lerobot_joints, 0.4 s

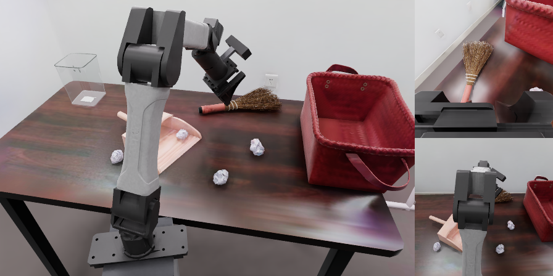R joints -26 117 96 -36 21 40, 428 -243 100, 30 -54 -78, -93 -34 -12, 57. Camera -345 -101 550, 78 -10 -62, -12 -99 0
{"j1.pos": -25.5, "j2.pos": 116.6, "j3.pos": 95.6, "j4.pos": -36.2, "j5.pos": 21.2, "j6.pos": 40.2, "grip.pos": 77}

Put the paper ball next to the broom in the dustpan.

{"j1.pos": -44.1, "j2.pos": 105.0, "j3.pos": 85.8, "j4.pos": -41.5, "j5.pos": -2.9, "j6.pos": -5.8, "grip.pos": 90}
